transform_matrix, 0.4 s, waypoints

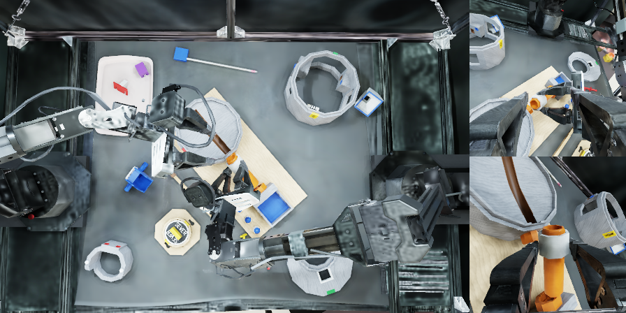R 56 -10 97, 87 -14 -46, 22 -74 64, 37. L 86 42 253, -15 -87 -47, -95 0 30, 52. Camera 7 6 846, 10 -2 -99, 0 -100 2
right matrix: 0.429 0.224 0.875 0.056 0.663 -0.736 -0.137 -0.010 0.613 0.639 -0.465 0.097; gripper: 0.037
left matrix: 0.263 -0.953 -0.150 0.086 -0.496 0.000 -0.868 0.042 0.827 0.303 -0.473 0.253; gripper: 0.052

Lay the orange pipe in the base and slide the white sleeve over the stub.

right matrix: 0.460 0.196 0.866 0.054 0.634 -0.755 -0.166 -0.018 0.622 0.625 -0.472 0.081; gripper: 0.000
left matrix: 0.181 -0.960 -0.214 0.081 -0.558 0.079 -0.826 0.022 0.810 0.269 -0.522 0.253; gripper: 0.053
